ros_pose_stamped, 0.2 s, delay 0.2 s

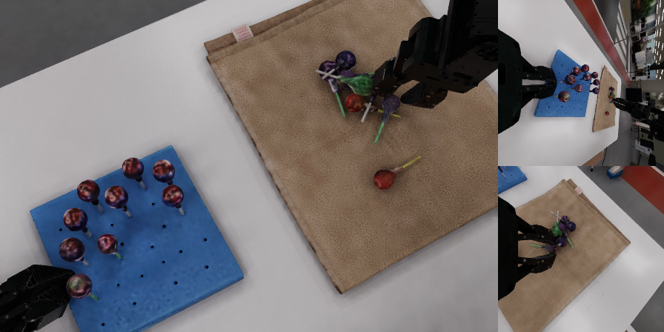R 519 -329 32, 25 5 -97, -62 -76 -20, 22. L 491 147 27, 29 -73 -62, -94 -34 -3, 0. Camera 236 38 745, 36 -19 -91, -46 -89 0
right_pose: {position: {x: 0.5186, y: -0.3289, z: 0.0320}, orientation: {x: -0.931, y: 0.341, z: -0.108, w: 0.068}}
right_gripper: {position: 0.0224}
left_pose: {position: {x: 0.4913, y: 0.1469, z: 0.0270}, orientation: {x: 0.733, y: -0.522, z: 0.365, w: 0.239}}
left_gripper: {position: 0.0000}

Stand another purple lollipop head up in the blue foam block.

right_pose: {position: {x: 0.5199, y: -0.3362, z: 0.0628}, orientation: {x: -0.931, y: 0.341, z: -0.108, w: 0.067}}
right_gripper: {position: 0.0000}
left_pose: {position: {x: 0.4837, y: 0.1532, z: 0.0105}, orientation: {x: 0.743, y: -0.520, z: 0.348, w: 0.237}}
